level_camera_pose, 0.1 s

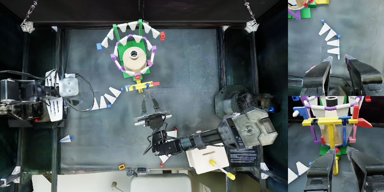R 28 697 61, -22 17 96, 98 2 22, 19. L -219 590 47, 43 90 1, 18 -8 -98, 21. Camera 857, 2 100 9, 100 -2 0
R507674265478517596598502522019 L445647262543590501518492402021

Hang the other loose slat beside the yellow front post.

R505672263472518594596506527020 L445651258538592497517490402022
